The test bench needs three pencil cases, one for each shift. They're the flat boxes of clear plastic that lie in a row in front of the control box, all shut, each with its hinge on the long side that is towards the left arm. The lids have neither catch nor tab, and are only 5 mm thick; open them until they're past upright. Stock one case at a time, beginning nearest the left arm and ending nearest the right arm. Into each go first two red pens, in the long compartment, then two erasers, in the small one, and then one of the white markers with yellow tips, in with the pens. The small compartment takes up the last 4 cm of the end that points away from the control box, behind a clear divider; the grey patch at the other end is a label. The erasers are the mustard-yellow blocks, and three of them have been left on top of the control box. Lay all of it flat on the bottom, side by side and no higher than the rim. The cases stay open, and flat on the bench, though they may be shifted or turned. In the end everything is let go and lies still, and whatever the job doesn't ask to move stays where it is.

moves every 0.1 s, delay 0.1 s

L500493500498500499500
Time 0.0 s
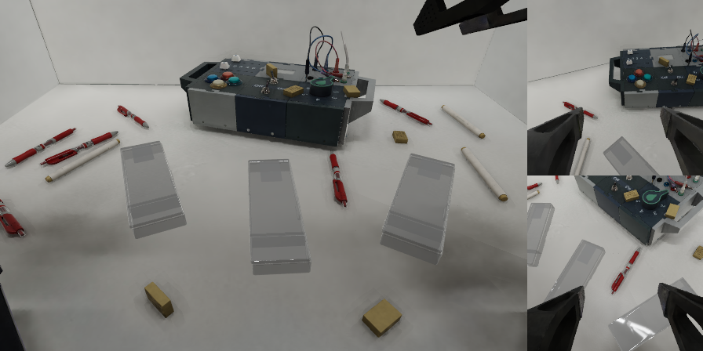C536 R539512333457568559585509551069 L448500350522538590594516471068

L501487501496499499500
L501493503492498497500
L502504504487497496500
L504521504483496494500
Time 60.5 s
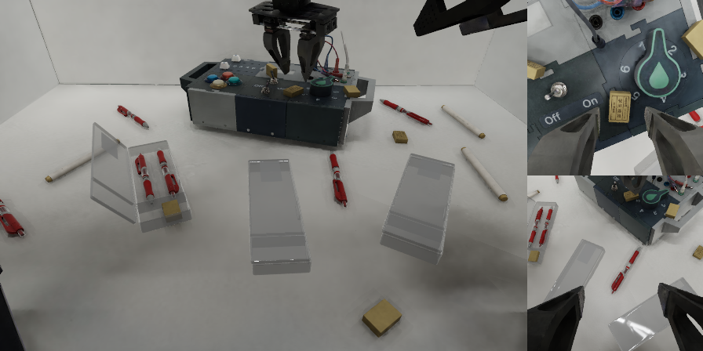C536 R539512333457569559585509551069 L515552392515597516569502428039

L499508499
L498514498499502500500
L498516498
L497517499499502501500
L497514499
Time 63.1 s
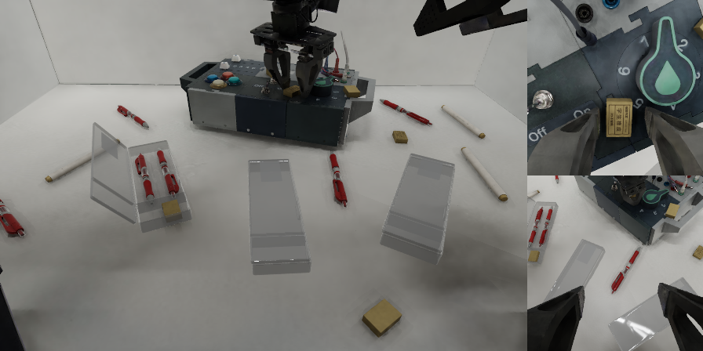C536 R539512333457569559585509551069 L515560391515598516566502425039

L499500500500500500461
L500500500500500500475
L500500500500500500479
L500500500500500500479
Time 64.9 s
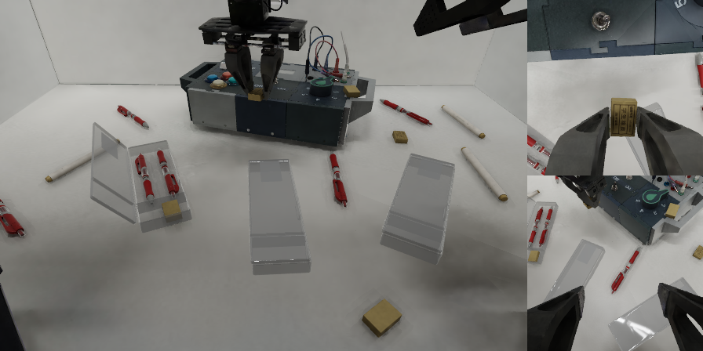C536 R539512333457569559585509551069 L496554370506599514593499462021

L474505470501486500490
L474506469501486500490
L474506470500486500490
L474507469500486501490
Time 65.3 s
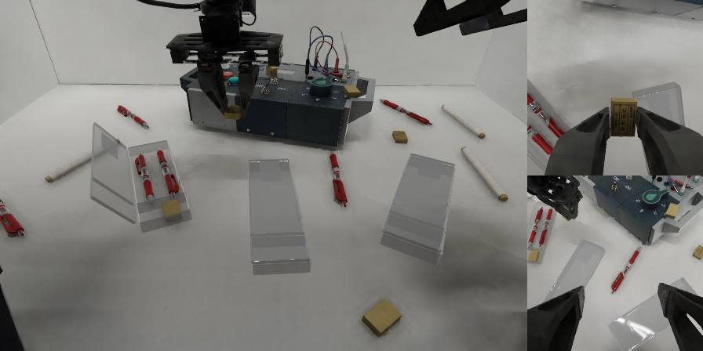C536 R539512333457569559585509551069 L488557361504599514598499478021

L473509469500486501490
L473509469500486501490
L473509468500487501490
L472509468500486501490
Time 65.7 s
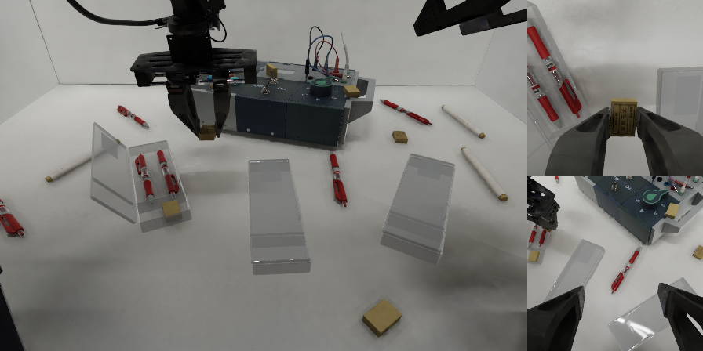C536 R539512333457569559585509551069 L478560349500599514600500499021

L472510468500486501490
L472512468500486501490
L473513469500487502490
L476511473500488502490
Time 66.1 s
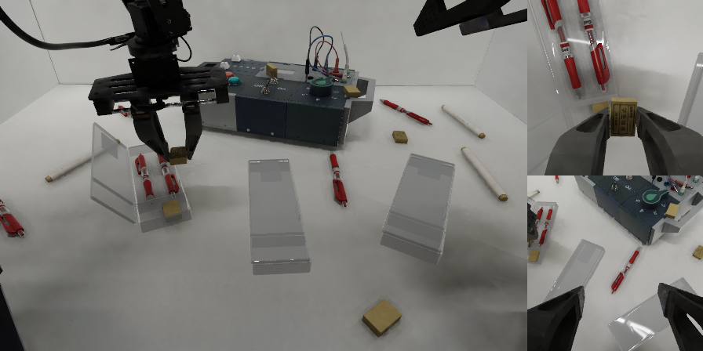C536 R539512333457569559585509551069 L469563339497599514598500519021

L481509479500492501490
L487513484499495501490
L490516488499496501490
L491517490499496502490
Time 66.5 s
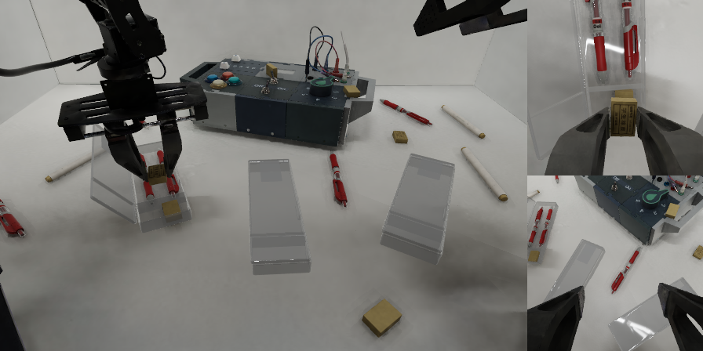C536 R539512333457569559585509551069 L465566334496599515596499528021

L491517491498497502490
L492515491498498502490
L493514491498498502490
L492514491498498502490
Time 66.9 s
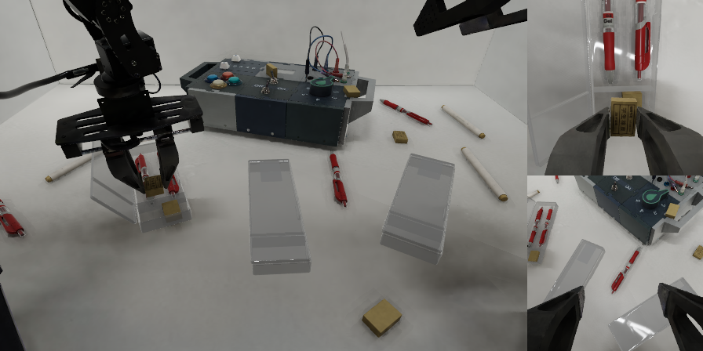C536 R539512333457569559585509551069 L464570333495599516595499533021

L493513491498498502490
L493513491498499502490
L494511491498499502490
L495508493498500502490
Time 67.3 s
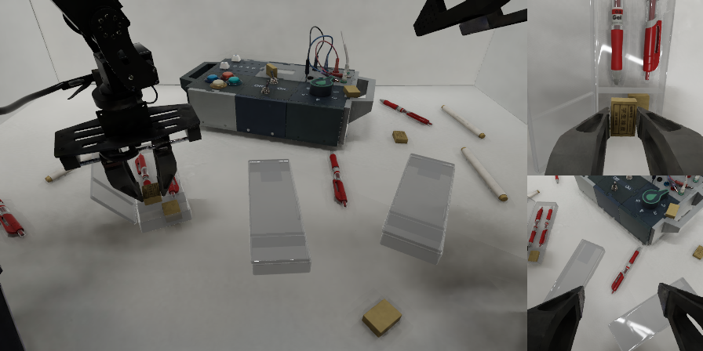C536 R539512333457569559585509551069 L463572332495599516594499535021

L495507493497501502490
L495506494497501502490
L496506494498501502490
L495506494498501502490
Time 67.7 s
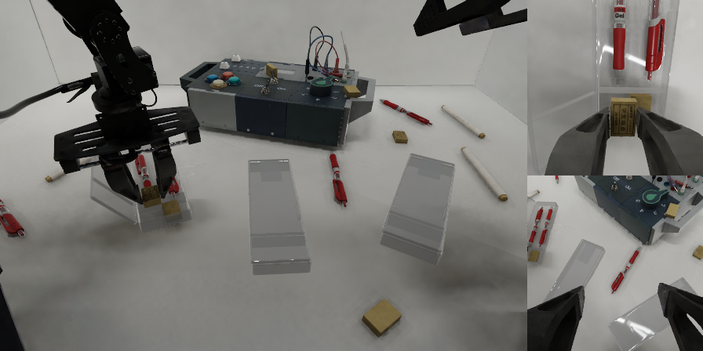C536 R539512333457569559585509551069 L462573332495599515594500535021

L497504495
L498502496
L499501498
hold
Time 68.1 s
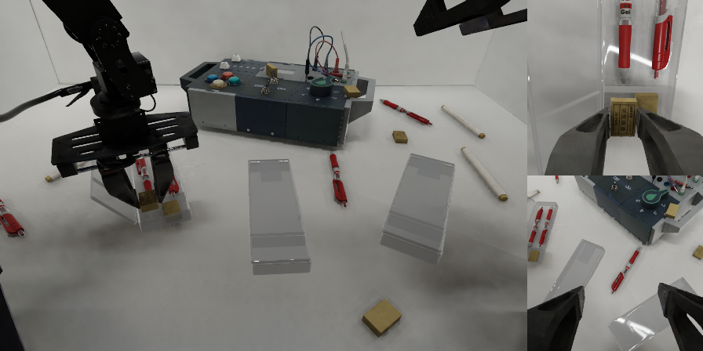C536 R539512333457569559585509551069 L462574331494599514594501535021

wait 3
L500503500498499500490
L501505499496499499490
L501506500497499499490
L501505503
L502503505
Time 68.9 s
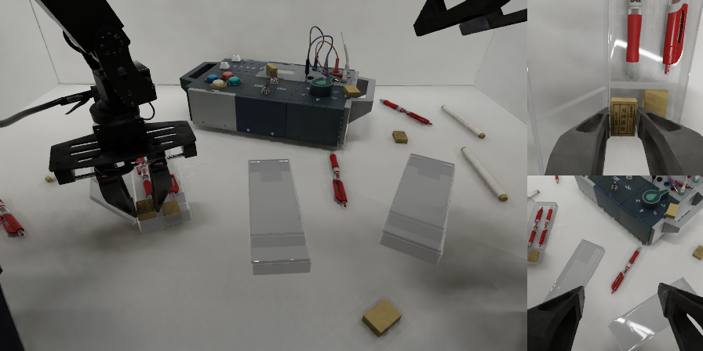C536 R539512333457569559585509551069 L461576329493599509594503535021

L503502505
L503501505
L503501505
L503501505
L503501505
L503501505
L503500505
L503500505
L503500505
L503500505
L503500505
L503500505
L503500505
L503500505
L503498505503498499490
L503495505505497499490
L504495508505499500490
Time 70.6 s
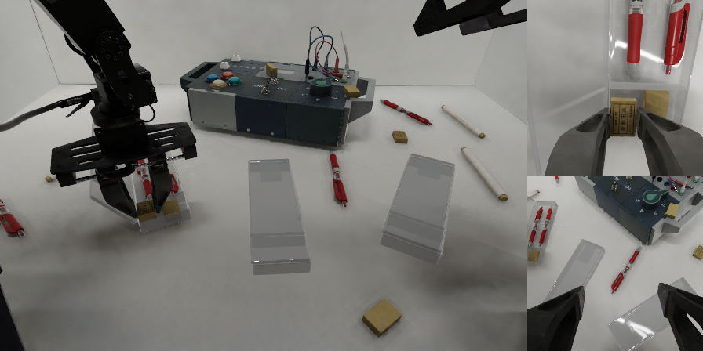C536 R539512333457569559585509551069 L461576329493599511593503537021

L505496508503501500490
L505499506
L505501506
L505501506
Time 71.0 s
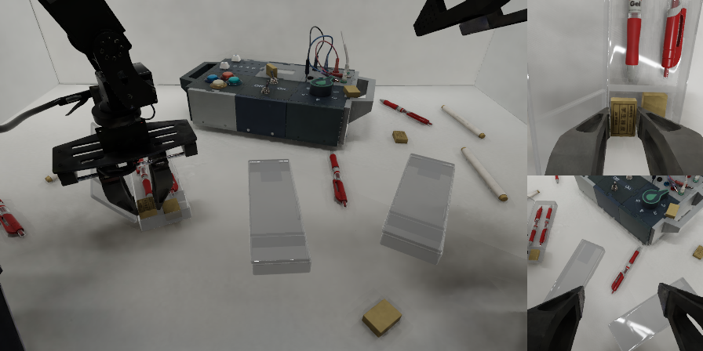C536 R539512333457569559585509551069 L461576330492599513593503538021

L505501505
L505500505
L505499505
L505498505
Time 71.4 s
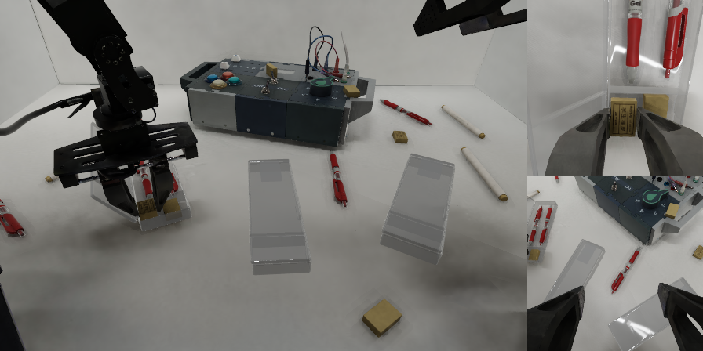C536 R539512333457569559585509551069 L461577331492599513593503538021

L505498505
L504499504
L502499502
L502499501
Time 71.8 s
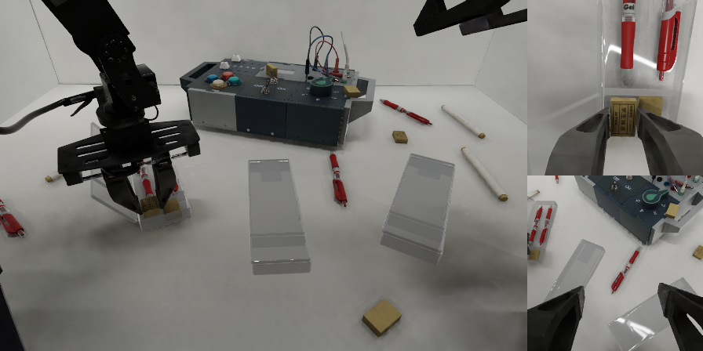C536 R539512333457569559585509551069 L462577332493599513593502537021

hold
hold
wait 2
L500500500500500500514
L500500500500500500507
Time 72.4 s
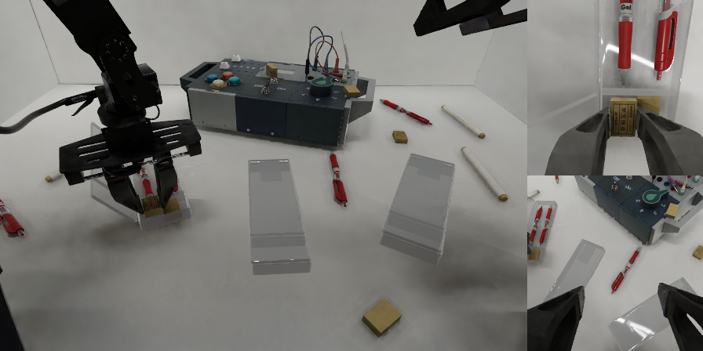C536 R539512333457569559585509551069 L462577332493599514593501537021

L500500500500500500505
hold
hold
hold
